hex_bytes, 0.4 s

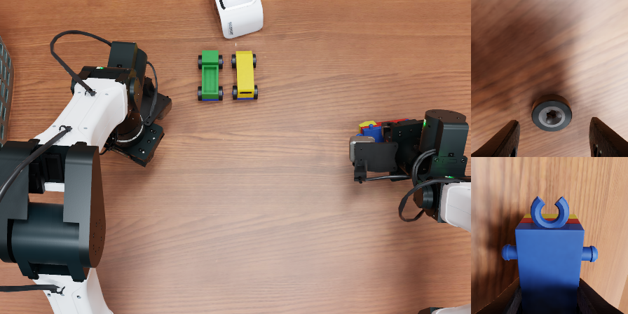R 295 876 355, -14 71 69, -10 -70 71, 32. L -163 887 321, 0 100 -2, 90 -1 -44, 44. Camera 916, 2 94 33, 100 -2 0

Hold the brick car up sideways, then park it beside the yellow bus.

80F77E8216CC7EF848FFF8008008008008008008C9
